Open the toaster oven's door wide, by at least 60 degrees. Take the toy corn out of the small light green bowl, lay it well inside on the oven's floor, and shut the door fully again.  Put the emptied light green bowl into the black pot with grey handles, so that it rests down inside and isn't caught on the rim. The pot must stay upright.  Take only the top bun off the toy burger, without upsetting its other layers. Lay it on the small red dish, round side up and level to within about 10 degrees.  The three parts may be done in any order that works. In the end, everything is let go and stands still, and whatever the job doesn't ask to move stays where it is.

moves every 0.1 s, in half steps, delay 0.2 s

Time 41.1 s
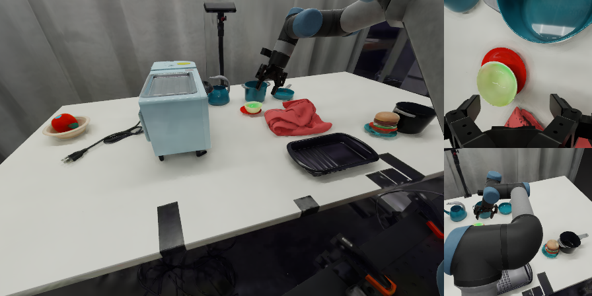C536 R544572448466593485585537538085

hold
R496510499500500500460
R492520500500500500460
R487532499500500500460
R484542499
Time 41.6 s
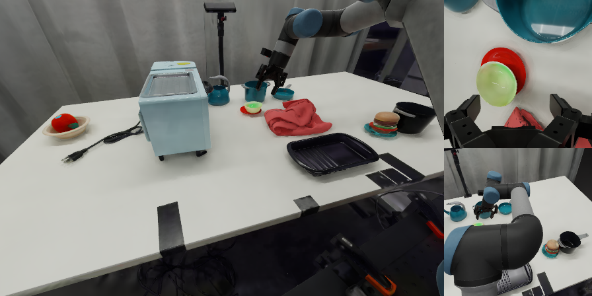C536 R544572448466593485585537538085

R485536499500500500460
R483538497500500500473
R482538494500500500485
R484532493500500500485
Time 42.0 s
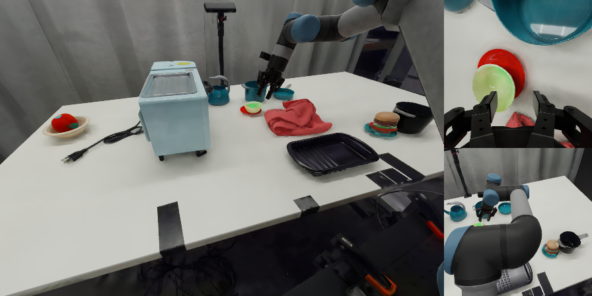C536 R543576449466593485585537538045

R484530493
R486528493
R489522494
R489518496
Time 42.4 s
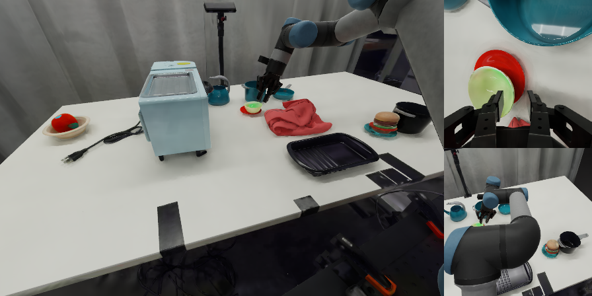C536 R542580448466593485585537538030

R491512496498500500470
R493508497498500500470
R493506497498500500470
R493502497
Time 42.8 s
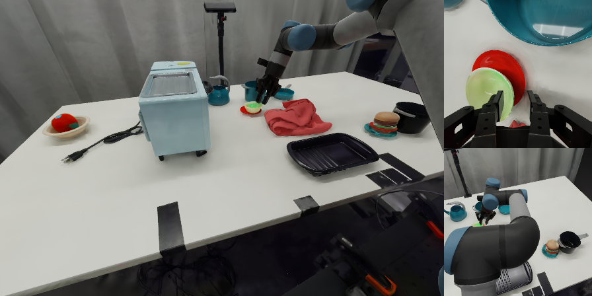C536 R542582448466593485585537537030

R493502497500498500484
R496500499
hold
hold
